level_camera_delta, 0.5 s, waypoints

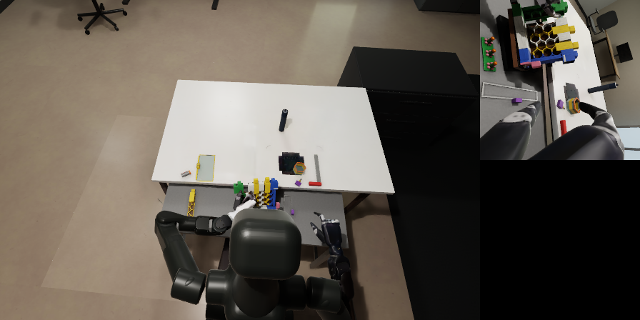R 331 1104 386, -51 41 76, 15 -82 55, 47, tips -10 79 175, -10 141 187, -17 88 124, -37 96 123, -56 103 119. L 37 1158 535, -2 5 100, 99 12 1, 39, tips -11 91 166, -12 154 169, 6 108 114, 22 106 114, 43 109 112. Camera 1281, 1 85 53, 100 -1 0

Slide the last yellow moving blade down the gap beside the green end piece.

R500500501501500500503t500502500i500498500r500500500 L438518481500500498504t500500500
